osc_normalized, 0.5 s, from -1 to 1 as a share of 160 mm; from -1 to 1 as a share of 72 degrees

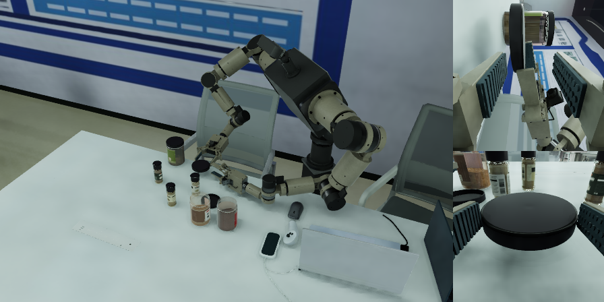R 445 -89 57, 74 65 -17, 66 -75 0, 74. L 415 -14 62, 47 -88 0, 0 -1 100, 40. Camera 927 1531 1276, -29 -77 -56, -94 35 0

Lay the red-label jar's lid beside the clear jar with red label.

[0.000, 0.000, 0.075, 0.000, 0.000, 0.000, 0.14, 0.000, 0.000, 0.000, 0.000, 0.000, 0.000, -0.06]
